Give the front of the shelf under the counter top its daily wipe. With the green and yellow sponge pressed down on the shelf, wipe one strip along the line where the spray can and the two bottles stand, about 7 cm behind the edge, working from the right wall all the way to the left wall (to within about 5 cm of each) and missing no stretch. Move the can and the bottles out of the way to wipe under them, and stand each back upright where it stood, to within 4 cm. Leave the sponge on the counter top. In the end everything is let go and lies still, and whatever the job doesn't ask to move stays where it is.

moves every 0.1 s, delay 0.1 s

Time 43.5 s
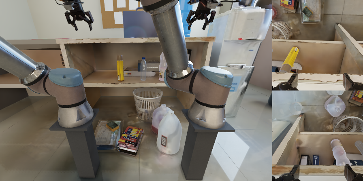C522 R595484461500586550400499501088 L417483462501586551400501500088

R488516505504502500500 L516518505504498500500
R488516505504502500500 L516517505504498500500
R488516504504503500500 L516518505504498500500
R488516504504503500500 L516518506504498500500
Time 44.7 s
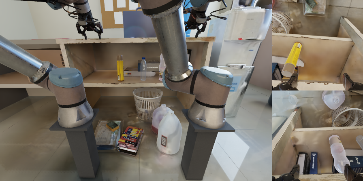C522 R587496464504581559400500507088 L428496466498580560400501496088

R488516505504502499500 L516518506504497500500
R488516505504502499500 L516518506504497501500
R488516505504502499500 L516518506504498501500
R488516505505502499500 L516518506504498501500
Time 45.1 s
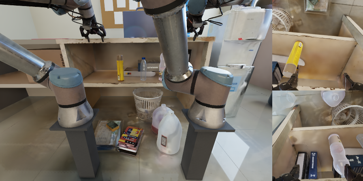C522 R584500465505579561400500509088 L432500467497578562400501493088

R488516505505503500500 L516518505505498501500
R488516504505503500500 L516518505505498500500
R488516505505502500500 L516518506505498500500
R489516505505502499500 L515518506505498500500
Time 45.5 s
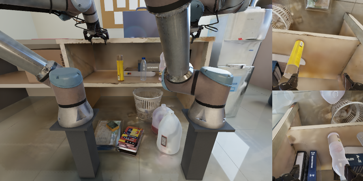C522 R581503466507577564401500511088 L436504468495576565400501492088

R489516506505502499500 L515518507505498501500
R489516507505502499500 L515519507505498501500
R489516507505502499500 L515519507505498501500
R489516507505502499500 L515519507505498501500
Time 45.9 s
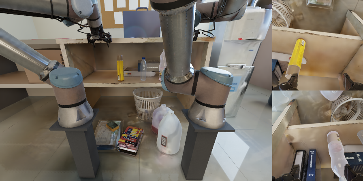C522 R578507468508574567401500513088 L440508470494573568400501490088

R489516507505502499500 L515519507505498501500
R489516507505502500500 L515518507504498501500
R489516507506502500500 L514518508505499501500
R489516508506502499500 L514518508505499501500
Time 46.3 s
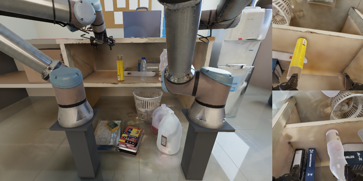C522 R576511469510571570401500514088 L443513472492570571401500488088

R489516508506502499500 L513519509505499501500
R489516509506502499500 L513519509505499501500
R489516509506501499500 L513519509505499501500
R489515509507501499500 L513519509506499501500
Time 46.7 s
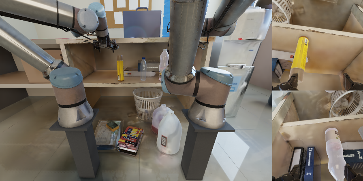C522 R574514471512568573401500516088 L446517473491568573401500488088

R490515509507501499500 L513519509506499501500
R490515509507501499500 L513519509506499501500
R490515509507501499500 L513519509506499501500
R490515510507501499500 L512519509506499501500
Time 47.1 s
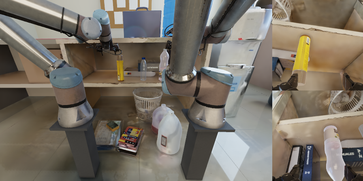C522 R571518474513563577401500517088 L450522476490564577401500487088

R490515510507501499500 L512519510506499501500
R490515511507501499500 L511519510506499501500
R491514511508501499500 L511519511506499501500
R491514511508501498500 L511519511506499501500
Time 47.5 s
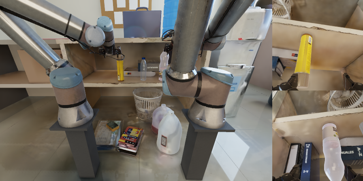C522 R569522476514558580402500517088 L453526478489560580401500486088

R491514511508501498500 L511520511506499501500
R491514511508501498500 L511519510506499501500
R491514511508501499500 L511519510506499501500
R491514511508501499500 L510519511507500501500
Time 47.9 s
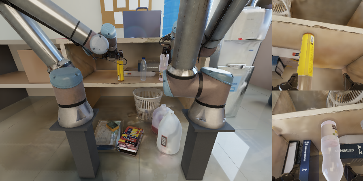C522 R567525479516553583402500518088 L455530481488556582401500485088

R491514512508501499500 L510519511507500501500
R491514512508501498500 L509519512507500501500
R491513513509501498500 L509519512507500501500
R491513513509501498500 L509519512507500501500
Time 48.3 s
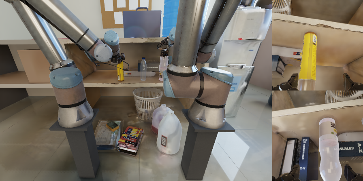C522 R564528482517546587402500519088 L458535484487551585401500485088

R491513512509500498500 L509519512507500501500
R492513513509500498500 L509519512507500501500
R492512513509500499500 L508518511507500501500
R493511513509500499500 L508517511506500501500
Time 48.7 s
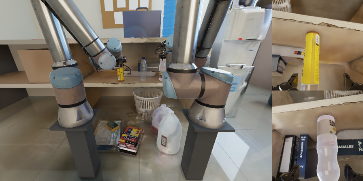C522 R563531485518540590402500519088 L460539486487546588401500485088

R493510512508500499500 L507516510506500501500
R494509511507500499500 L507515509505500501500
R495509511507500499500 L506514509505500501500
R495508510506500499500 L506512508505500501500
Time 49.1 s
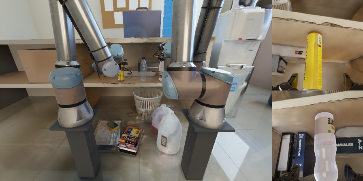C522 R561534488518533593402500519088 L462544489487541590401500485088

R496507509506500499500 L506511508504500501500
R496506508505500499500 L505510507504500501500
R496505507505500499500 L504509506503500501500
R496505506504500499500 L504508506503500501500
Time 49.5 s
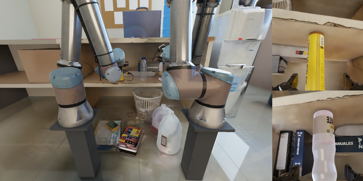C522 R560536490519528594402500519088 L464546491486538592401500485088

R497504505503500499500 L503506505
R497504505503500499500 L503505504502499500500
R498503505 L502505504502499500500
R498503505503500499500 L502505504
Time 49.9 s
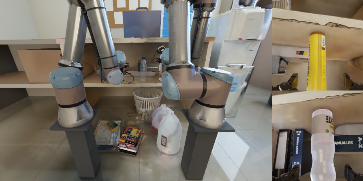C522 R559537491519526595402500520088 L465548492486536592401500485088

R498503504 L502505503502500500500
R498503504 L502504503
R498502503502500500500 L502504503
R498502503 L502503503502500500500
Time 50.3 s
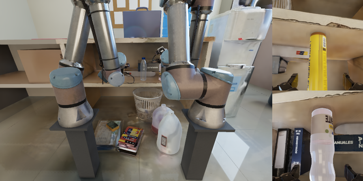C522 R559538492519524595402500520088 L465549493486534593401500485088

R499502503502500500500 L501503503
R499502503 L501503503
R499502503502500500500 L501503503502500501500
R499502503 L501503502
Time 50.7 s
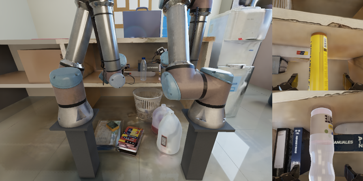C522 R558538493519522596402500520088 L466550493486533593401500485088

R498502503502500499500 L501503502
R498502503 L502503502
R498502503502500499500 L502503502
R498502503 L502503503501500500500
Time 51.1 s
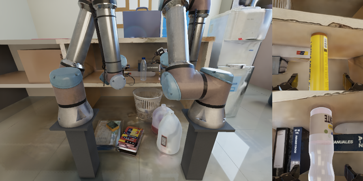C522 R558539493519521596402500520088 L466551494486532594401500485088

R499501503 L502503502
R499501502 L501502502
hold
hold
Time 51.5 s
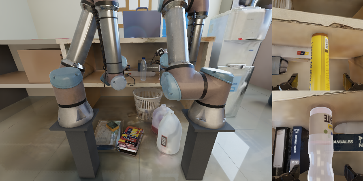C522 R558539494519520596402500520088 L466551494486532594401500485088

hold
hold
hold
R501501505 L498501506
R502502510 L497502512
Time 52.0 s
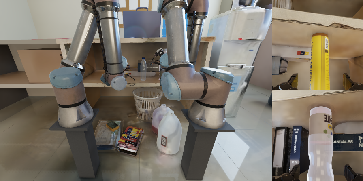C522 R558539494519520596402500520088 L466552495486531594401500485088

R503503514 L496503517
R503504517 L496503521
R504505519 L495503522
R504505520 L495503523
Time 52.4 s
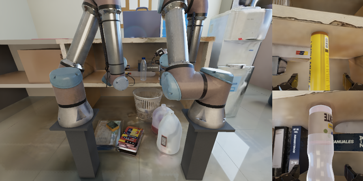C522 R558540497519520596402500520088 L465552498486531594401500485088

R504505520 L495504524
R504505520 L495504523
R504504520 L495503523
R504503520 L496503523
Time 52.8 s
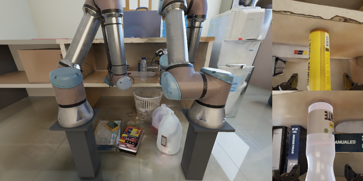C522 R559540501519520596402500520088 L464553503486531594401500485088

R504503520 L496503524
R504503520 L496503524
R504503520 L496503524
R505502519 L496502523
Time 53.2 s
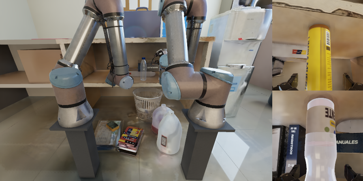C522 R560541507519520596402500520088 L463554509486531594401500485088

R505502518 L497502522
R504502517 L497502520
R504502516 L497502518
R503502514 L498502517
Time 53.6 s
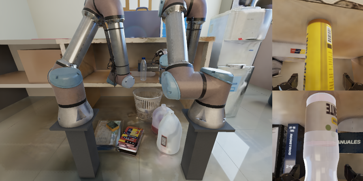C522 R561542511519520596402500520088 L462554515486531594401500485088

R503502512 L498502515
R503501511 L498501514
R503501510 L498501513
R502501507 L499501509
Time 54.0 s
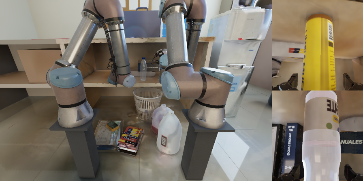C522 R561542514519520596402500520088 L461554519486531594401500485088

R502501506 L499501508
R502501506 L500501507
R502501506 L500501507
R502501506 L500501507
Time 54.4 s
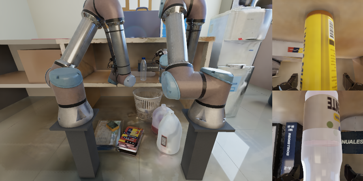C522 R561542516519520596402500520088 L461555521486531594401500485088

R502501505 L500501506
R501501504501500500460 L500500505500500500460
R501501502501500500460 L500500503500500500460
R501500501501500500460 L500500502500500500460
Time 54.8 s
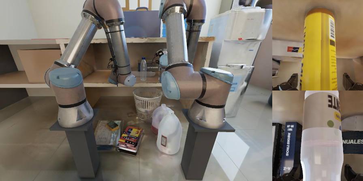C522 R562542517519519596402500520088 L461555522486531594401500485087

hold
R501500500500500500460 L500501500500500500460
R501500500500500500460 L500501500500500500460
R501500500499500500460 L500500500500500500460
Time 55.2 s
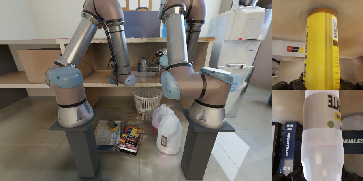C522 R562542517519519596402500519068 L461555523486531594401500485058

R501500500499500500460 L500500500500500500460
L500500499500500500460
hold
hold
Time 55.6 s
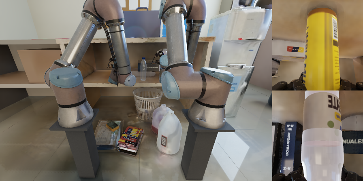C522 R562542517519519596402500519068 L461555523486531594401500485058

hold
hold
R500494500 L500494500
R500488500 L500488500
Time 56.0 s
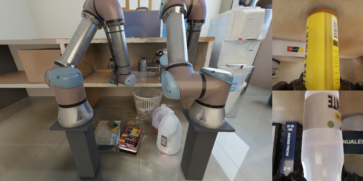C522 R562542517519520596402500519068 L461555522486531594401500485058

R500486500 L500486500
R499487500 L500487501
R499491500 L500491501
R499494500 L500494501
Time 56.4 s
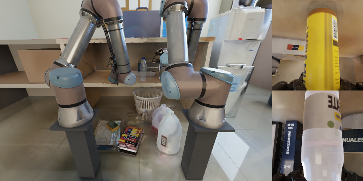C522 R562540517519520596402501519068 L461552522486531594401500485058

R499496500 L500496500
R499497500 L500497500
R499498500
hold
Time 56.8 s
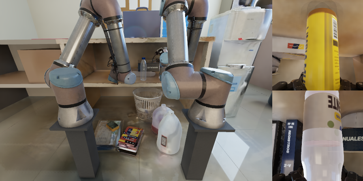C522 R562539517519520596402501520068 L461551522486531594401500485058

hold
hold
hold
hold
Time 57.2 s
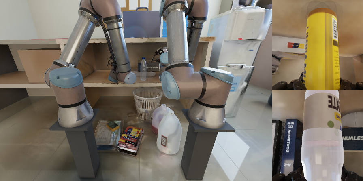C522 R562539517519519596402500519068 L461551522486531594401500485058

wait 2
R503501506 L496501505
R505501511 L492501509
R507501516 L489501514
R509501519 L487501517
R509501520 L485500518
R510501521 L485500519
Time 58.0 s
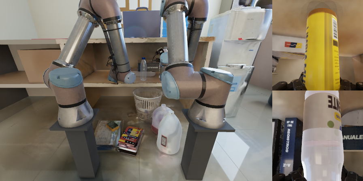C522 R563539520519519596402500519068 L459551525486531594401500485058

R510501521 L484500519
R509501520 L485500518
R509500520 L485500518
R509500520 L485500518
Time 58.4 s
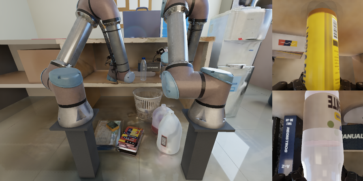C522 R565539525519519596402500519068 L455551529486531594401500485058

R509500520 L485500519
R510501521 L484501519
R510501521 L484501519
R510501521 L484501519
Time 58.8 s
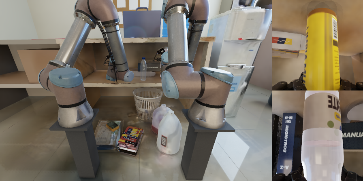C522 R567539530519519596402500519068 L451551534486531594401500485058

R510501521 L484501519
R509501520 L485501518
R509501519 L486501517
R508501518 L487500516
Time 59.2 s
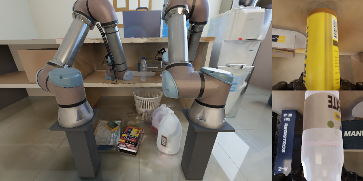C522 R569539534519519596402500519068 L448551538486531594401500485058

R508501516 L488500515
R507501515 L489500514
R507501514 L490501513
R506501513 L491501512
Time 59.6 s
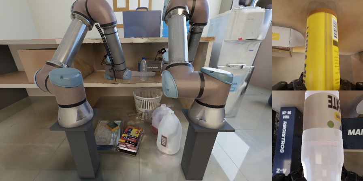C522 R571539539519519596402500519068 L444551541486531594401500485058

R506501511 L492501511
R505501510 L493501510
R504501509 L494501508
R504502507 L495502507
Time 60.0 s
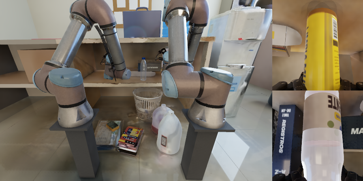C522 R572539542519519596402500519068 L442551544486531594401500485058

R503503506 L495503506
R503504505 L496504506
R503504504 L496504505
R502504504 L497504505
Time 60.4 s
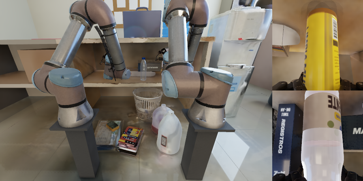C522 R573539543519519596402500519068 L441552545486531594401500485058

R502504504 L497503504
R502504503 L498503504
R502504502 L498503503
R501504501 L499504502
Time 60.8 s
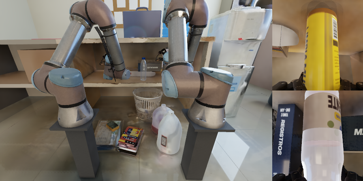C522 R573540544519519596402500519068 L440552546486531594401500485058

R501504501 L500504501
R501504500 L500504501
R501504500 L500504501
R501504500 L500504501
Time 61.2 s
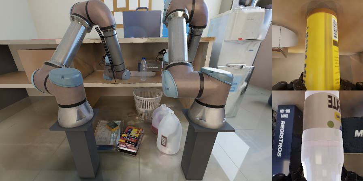C522 R574541544519519596402500519068 L440553547486531594401500485058

R501503500 L500504501
R501503500 L500504501
R500503500 L500504500
R500503500 L500504500
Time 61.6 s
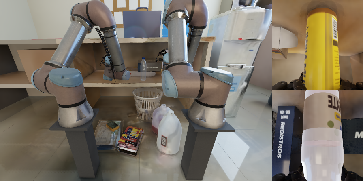C522 R574542544519519596402500519068 L440554547486531594401500485058

R500503500500500500520 L501503500500500500530
R500502500500500500520 L501503500500500500530
R500502500500500500520 L501502501500500500530
R500502500500500500520 L501502501500500500530
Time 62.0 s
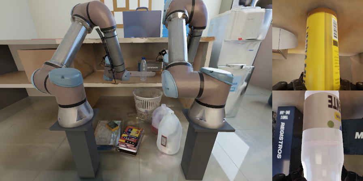C522 R574542544519519596402500519070 L440555547486531594401500485061

R500502500500500500515 L501501501500500500524
L501501501500500500509
hold
hold
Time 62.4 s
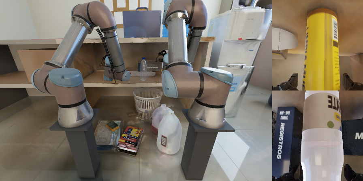C522 R574542544519519596402500519087 L440555547486531594401500485087

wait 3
R499500494 L500500494
R498499488 L501499489
R497499482 L502499484
R496498479 L502498481
R495497477 L502497480
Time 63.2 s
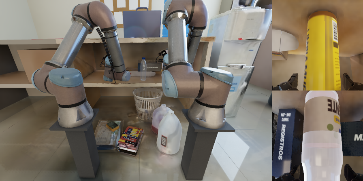C522 R573543542519519596402500519088 L440555545486531594401500485087

R495497476 L502497479
R495497475 L502497478
R495497475 L503497479
R495498475 L503498479
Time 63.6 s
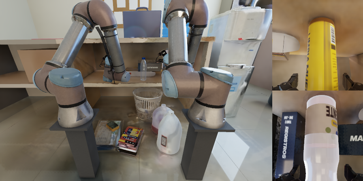C522 R572543537519519596402500519088 L441555540486531594401500485087

R494498476 L503498479
R493498476 L503498478
R493498476 L503498478
R492498476500499500500 L502498478
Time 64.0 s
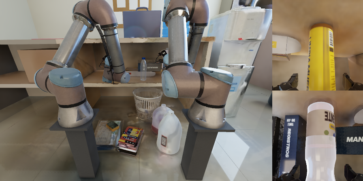C522 R571542531519519596402500519088 L442555535486531594401500485087

R492499476 L502498479
R491499477500498500500 L502500479
R488500478499497500500 L502501479
R487501479499496500500 L502503479499499500500
